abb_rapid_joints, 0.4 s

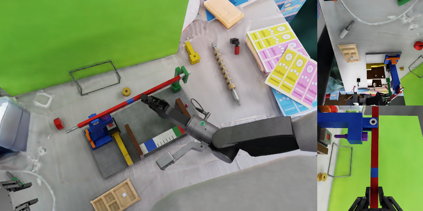R joints 34 42 -98 -96 -33 30 -38, 400 6 177, 78 62 -3, 2 1 100, 16. L joints -53 104 86 -103 136 19 61, 240 337 242, 11 -71 -69, 99 14 1, 32. Camera 117 64 928, 32 -11 -94, -32 -95 0
T_ROB_R: MoveAbsJ [33.9,42.3,-97.9,-95.5,-33.0,29.5,-38.3], vmax, fine, tool0;
T_ROB_R: g_MoveTo 15.5;
T_ROB_L: MoveAbsJ [-53.3,103.5,85.7,-102.5,135.7,18.9,60.9], vmax, fine, tool0;
T_ROB_L: g_MoveTo 32.5;

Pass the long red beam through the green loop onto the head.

T_ROB_R: MoveAbsJ [33.7,41.8,-97.9,-94.8,-32.9,29.3,-38.6], vmax, fine, tool0;
T_ROB_R: g_MoveTo 0.0;
T_ROB_L: g_MoveTo 33.5;
